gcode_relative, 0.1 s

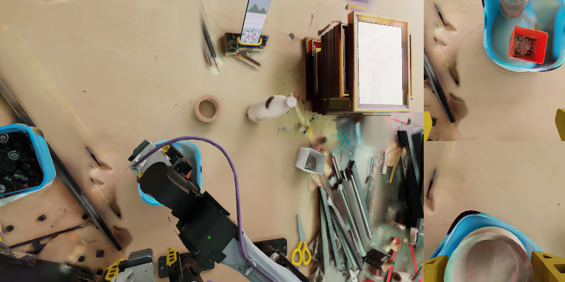R 392 242 195, 40 38 -83, 69 -72 0, 60. L 185 265 269, 46 3 -89, 11 -99 2, 93. Camera 442 216 723, -1 -23 -97, -2 -97 23

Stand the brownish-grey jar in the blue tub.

T1 G91 G1 X0.0 Y0.0 Z0.0 A0.0 B0.0 C0.0 S18.6
T2 G91 G1 X0.0 Y0.0 Z0.0 A0.0 B0.0 C0.0 S93.0
